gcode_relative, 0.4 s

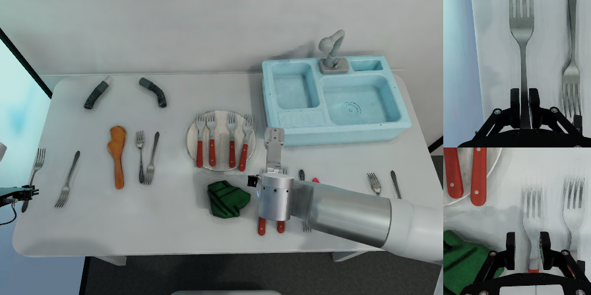R 447 -95 79, 49 -3 -87, -7 -100 -1, 24. L 410 527 70, 52 -2 -85, -3 -100 1, 9. Camera 145 8 851, 45 1 -89, 2 -100 0

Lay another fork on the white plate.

T1 G91 G1 X-37.9 Y-24.6 Z-2.2 A0.3 B-0.6 C-1.1 S24.0
T2 G91 G1 X0.0 Y0.0 Z0.0 A0.0 B0.0 C0.0 S0.0
